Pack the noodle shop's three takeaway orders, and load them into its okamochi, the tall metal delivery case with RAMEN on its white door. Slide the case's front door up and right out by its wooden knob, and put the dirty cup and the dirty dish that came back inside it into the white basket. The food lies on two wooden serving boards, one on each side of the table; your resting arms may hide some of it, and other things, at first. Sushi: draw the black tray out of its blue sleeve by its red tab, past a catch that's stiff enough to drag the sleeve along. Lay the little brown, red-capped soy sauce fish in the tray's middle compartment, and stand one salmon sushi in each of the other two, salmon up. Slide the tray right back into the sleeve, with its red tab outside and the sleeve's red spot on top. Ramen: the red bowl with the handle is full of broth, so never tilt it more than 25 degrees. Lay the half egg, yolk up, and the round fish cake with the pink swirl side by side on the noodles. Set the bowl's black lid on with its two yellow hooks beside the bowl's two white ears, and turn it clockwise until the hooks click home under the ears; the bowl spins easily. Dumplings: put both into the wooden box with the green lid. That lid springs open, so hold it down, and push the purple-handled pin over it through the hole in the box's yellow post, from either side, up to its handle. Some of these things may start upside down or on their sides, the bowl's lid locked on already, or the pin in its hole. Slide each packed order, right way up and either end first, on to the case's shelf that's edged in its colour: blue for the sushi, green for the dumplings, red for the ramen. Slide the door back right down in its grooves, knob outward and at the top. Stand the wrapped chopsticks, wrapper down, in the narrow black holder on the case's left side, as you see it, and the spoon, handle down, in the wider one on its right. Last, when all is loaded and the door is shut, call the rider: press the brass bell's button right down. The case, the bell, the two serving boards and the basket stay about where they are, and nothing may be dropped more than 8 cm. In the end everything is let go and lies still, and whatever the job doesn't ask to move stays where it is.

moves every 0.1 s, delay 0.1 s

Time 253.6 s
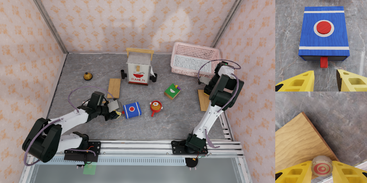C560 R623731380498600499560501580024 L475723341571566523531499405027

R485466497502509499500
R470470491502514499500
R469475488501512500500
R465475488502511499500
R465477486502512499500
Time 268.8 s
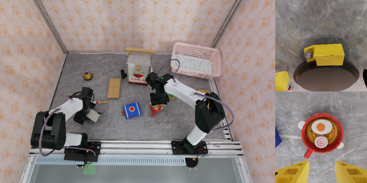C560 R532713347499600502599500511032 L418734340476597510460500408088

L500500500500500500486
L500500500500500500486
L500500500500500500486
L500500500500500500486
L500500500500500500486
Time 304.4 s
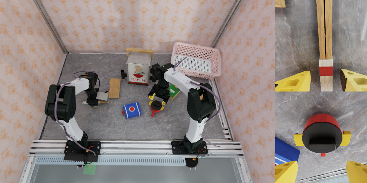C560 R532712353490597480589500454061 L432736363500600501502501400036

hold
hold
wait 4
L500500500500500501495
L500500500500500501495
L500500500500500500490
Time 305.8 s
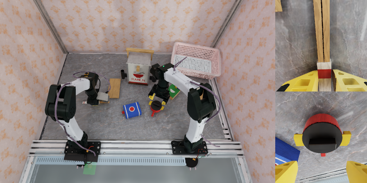C560 R532712353490597480589500454061 L433736362500600500502500400015

L499500500500500500493
L499500500500500500493
L499500500500500500495
L499500500500500500505
L499494496498500501500
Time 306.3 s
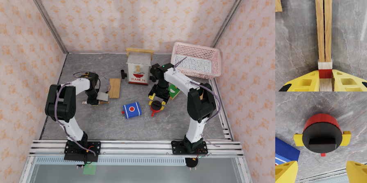C560 R532712353490597480589500454061 L433736362500600500502500400014

L499487492496500501500
L500476493497501499500
L501465495497500498500
L512456509504501490500
L522451519509501482500
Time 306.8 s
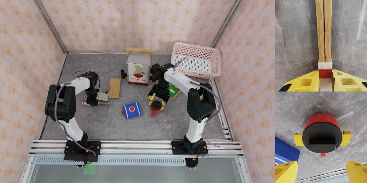C560 R532712353490597480589500454061 L433732362501600498502498400014

L528451522512501477500
L530453522512501474500
L532453522513502473500
L533452524514502472500
L533450528516502471500
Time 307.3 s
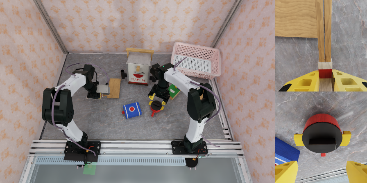C560 R532712353490597480589500454061 L443720369528596509504508400014

L533447532518502470500
L533444535520502470500
L533441537521502470500
L535439537522501470500
L535437537522501470500
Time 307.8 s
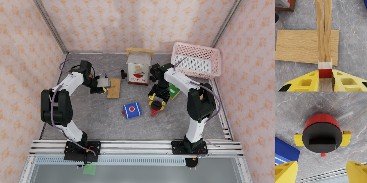C560 R532712353490597480589500454061 L453710376556581519508518402014

L535436536522501469500
L535434535522502469500
L534432534523502469500
L533432532523502469500
L532434528522503470500
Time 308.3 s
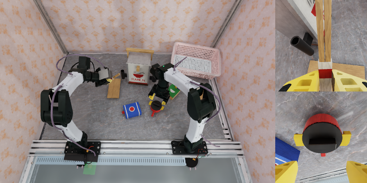C560 R532712353490597480589500454061 L463696389577555534519531407014

L533434524522504470500
L533433522522504470500
L531434520522504470500
L530441519521504471500
L530449519519504472500
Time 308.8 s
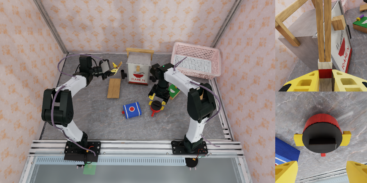C560 R532712353490597480589500454061 L474681397589520541531539413014

L522465512515504480500
L514475505512504487500
L506481499510503492500
L504486498508502495500
L504493498506502497500
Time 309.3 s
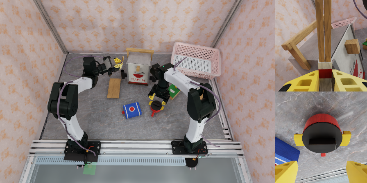C560 R532712353490597480589500454061 L479677401591503540536539415014

L505497499505502498500
L505499499504502499500
L505501499504502499500
L505498498504502499500
L504495498505502499500
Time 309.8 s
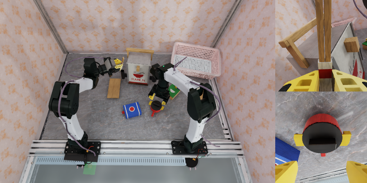C560 R532712353490597480589500454061 L479680401592503540536538415014

L504492498505502499500
L504491498505502499500
L504491498505502499500
L504491498505502499500
L503492499505501499500
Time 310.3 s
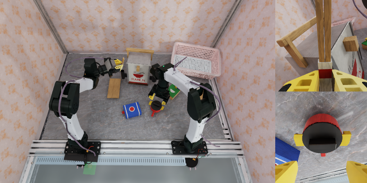C560 R532712353490597480589500454061 L480680401592502539535539415014

L502494499504501499500
L501496500
hold
hold
hold
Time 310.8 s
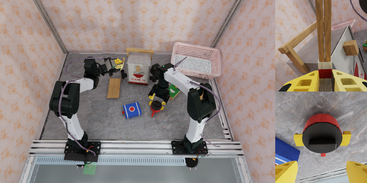C560 R532712353490597480589500454061 L480678400592500538535542416014

hold
L500502500
L499503500500500499500
L499506500
L500509500
L499510499
L499510498
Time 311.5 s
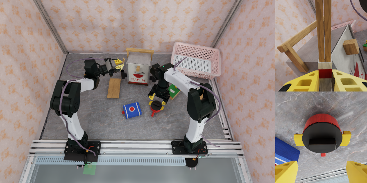C560 R532712353490597480589500454061 L480680401592499538535542416014

L499510498
L499510498499500500500
L499508499
L499506499
L499504499
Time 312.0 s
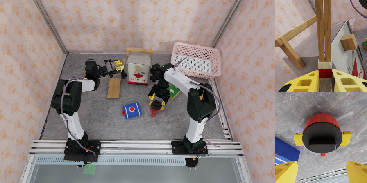C560 R532712353490597480589500454061 L480682400592499538535541416014

L499503499
L499503499
L499503499
L499503499
hold
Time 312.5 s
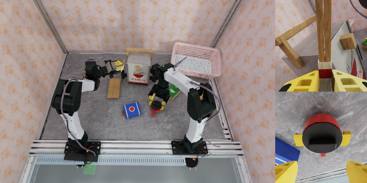C560 R532712353490597480589500454061 L480683400593499538535541416014

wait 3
L500501500
L499502501
L499504501
L499505501
L499506500
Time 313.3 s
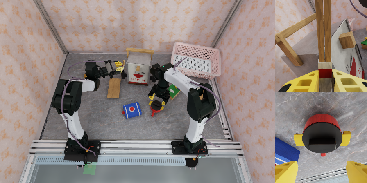C560 R532712353490597480589500454061 L480684400593500538535541416014

L500504500
hold
hold
hold
L500500500
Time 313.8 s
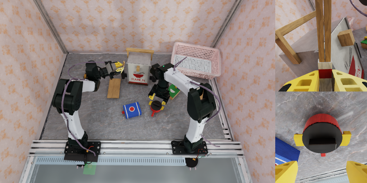C560 R532712353490597480589500454061 L480685400593499538535541416014

L500500499
L501500498
L501500498
L502501497
L502501496
L502501497
L502500498
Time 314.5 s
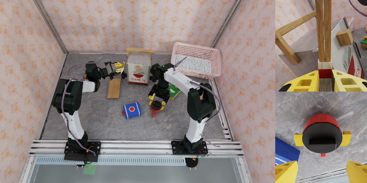C560 R532712353490597480589500454061 L480686399593499538535542416014

L500500501495499499500
L497501503491499497500
L496501506489499496500
L495501508487499495500
L497502509485501495500
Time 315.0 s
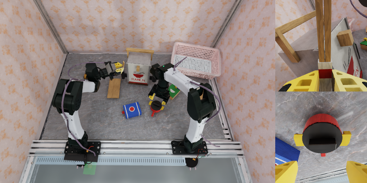C560 R532712353490597480589500454061 L480685400592498539537537415014

L497502510484501494500
L497503510483502494500
L497504510483502494500
L497505510483502494500
L497507511483502494500
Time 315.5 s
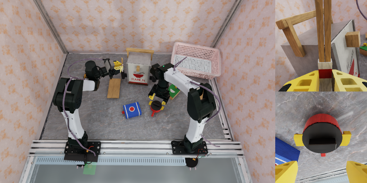C560 R532712353490597480589500454061 L478686403592498540539521410014

L497510511484502494500
L497513512485502494500
L497516511488502496500
L498519509490502497500
L499519507494501498500
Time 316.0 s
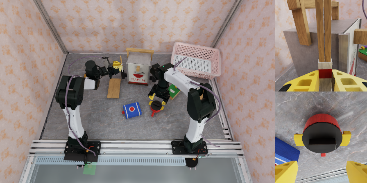C560 R532712353490597480589500454061 L477692407592499539539504408014

L499515504497501498500
L499510503
L500503502
L500501502
L500502502
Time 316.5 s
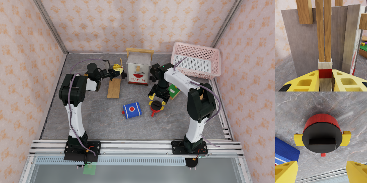C560 R532712353490597480589500454061 L477698407592499539539500408014

L500505501500501500500
L499506501
L499506501
L500507501
L499505501
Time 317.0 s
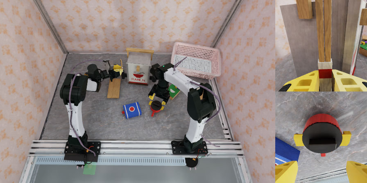C560 R532712353490597480589500454061 L477700407592499539539500408014

L499502501
hold
hold
hold
L500500501500501500521
L500499501500501500521
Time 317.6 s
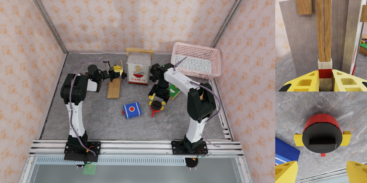C560 R532712353490597480589500454061 L477701407592499539539500408021

L499499502500500500513
L499497503
L499497503
L499497503
R507498502504495499500 L494496500501500500500
R513495505507491498500 L490496496501501500500
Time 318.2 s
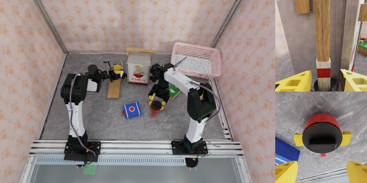C560 R532712353490597480589500454061 L477702407593499538538500407034

R526488508513485498500 L480497491
R536481510518482498500 L474497486
R542473511522480498500 L473498483500500500500
R542469513524479498500 L475496482
R540471514524477498500 L487491486
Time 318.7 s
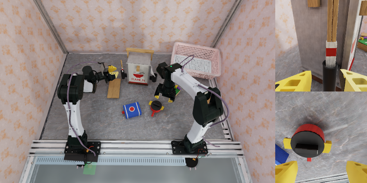C560 R544706355494600495595504471061 L467705406592501540540496408034

R540474514524477497500 L496486489504501500500
R540475514524476497500 L502485490504502500500
R539474515525476497500 L503485490504501501500
R537472516526475497500 L505484491503496501511
R535472517526475498500 L506484492502491501511
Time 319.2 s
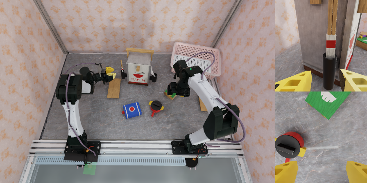C560 R561697357494598518600507495061 L465704404592501539539497408039

R535471517526476497500 L509481487500484502506
R533472517526477498500 L513482483498478503500
R520478515521481499500 L511487486498481503500
R514481513518486500500 L510486485497479504500
R512483512515490500500 L508490482495476505500
